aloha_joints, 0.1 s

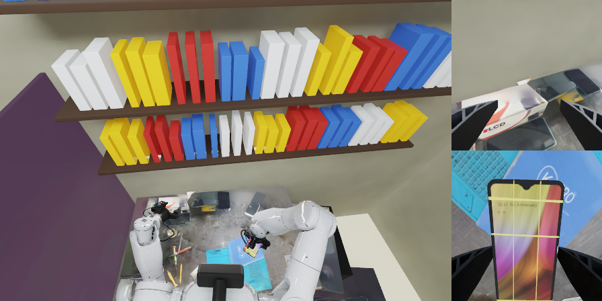R joints 23 -67 -69 -107 18 2 30, 344 -172 61, -1 1 -100, 54 84 1, 76. L joints 91 -84 -117 -117 27 53 -63, 469 301 196, 79 -24 -57, -26 -96 3, 90. Camera -51 -19 1253, 67 3 -74, 5 -100 0
[1.590, -1.464, -2.038, -2.051, 0.466, 0.928, -1.096, 1.00, 0.408, -1.169, -1.202, -1.875, 0.316, 0.035, 0.518, 0.85]

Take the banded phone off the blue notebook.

[1.590, -1.464, -2.038, -2.051, 0.466, 0.928, -1.096, 1.00, 0.418, -1.125, -1.304, -1.740, 0.122, -0.194, 0.462, 0.69]
